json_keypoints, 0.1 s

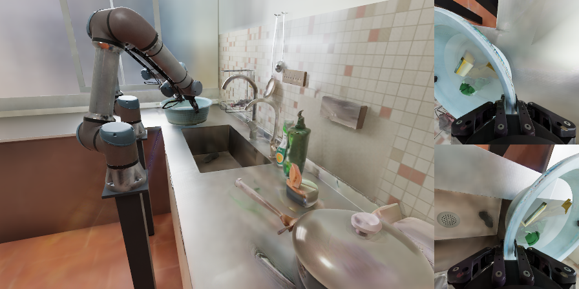R 392 265 346, 35 38 -86, -16 93 34, 24. L 332 584 343, 46 -23 -86, -17 93 -34, 24. Camera 130 -1134 701, 25 89 -38, 96 -28 0
{"right": {"points": [350.8, 219.4, 449.1, 396.0, 244.1, 338.5, 388.8, 285.1, 353.5]}, "left": {"points": [277.7, 611.2, 446.1, 328.6, 604.0, 335.4, 336.1, 563.3, 350.2]}}

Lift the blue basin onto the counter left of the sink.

{"right": {"points": [357.8, 243.5, 448.1, 400.0, 280.5, 341.6, 396.3, 299.0, 348.4]}, "left": {"points": [275.6, 632.2, 445.1, 328.9, 615.1, 338.5, 332.7, 596.7, 345.2]}}
